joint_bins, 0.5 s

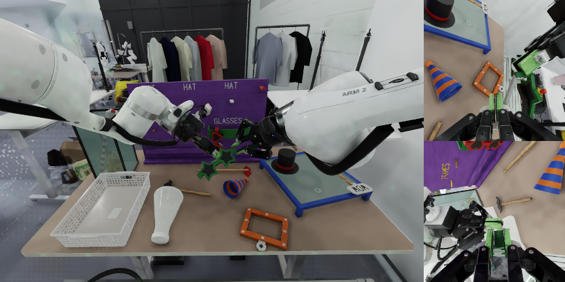R joints 61 -30 -22 -153 30 173 42, 428 -83 254, 45 63 -64, -33 -55 -77, 15. L joints -35 10 11 -111 -62 106 70, 448 -23 209, -34 -77 -54, -78 -9 62, 0. Camera -74 -17 558, 88 2 -48, 1 -100 -4

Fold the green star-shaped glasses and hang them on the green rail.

128 128 128 128 128 128 128 0 127 119 127 118 129 131 128 1
